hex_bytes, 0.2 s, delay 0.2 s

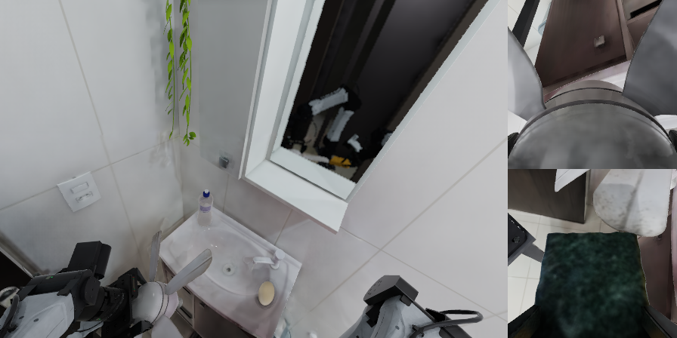R 29 542 -11, -50 82 28, 40 -7 91, 58. L -156 613 170, 47 85 23, -47 1 88, 93. Camera 763, 12 61 78, 98 -19 0

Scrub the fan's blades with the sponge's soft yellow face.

7FF7FF80080080080091A8027EC7F981680E7DA3E1
